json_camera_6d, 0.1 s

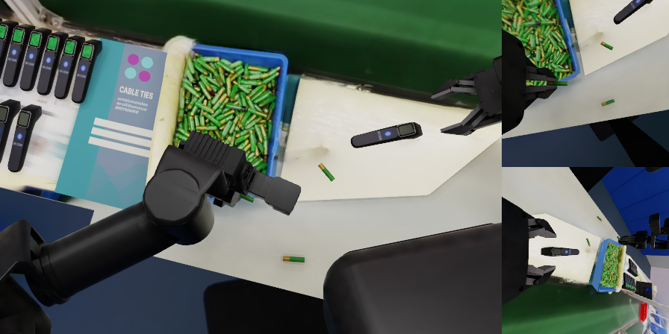R 367 -103 860, -71 28 65, -18 -96 22, 61. L -30 46 850, 10 27 96, -41 89 -21, 10. Camera 941, 0 -23 -97
{"right": {"position": [0.367, -0.103, 0.860], "rotation": [-0.685, -0.043, -0.728, -0.178, -0.958, 0.224], "gripper": 0.061}, "left": {"position": [-0.030, 0.046, 0.850], "rotation": [0.906, 0.372, -0.201, -0.410, 0.889, -0.205], "gripper": 0.010}}

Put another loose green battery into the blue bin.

{"right": {"position": [0.367, -0.103, 0.860], "rotation": [-0.685, -0.043, -0.727, -0.176, -0.959, 0.223], "gripper": 0.062}, "left": {"position": [-0.055, 0.019, 0.857], "rotation": [0.909, 0.369, -0.193, -0.404, 0.893, -0.200], "gripper": 0.000}}
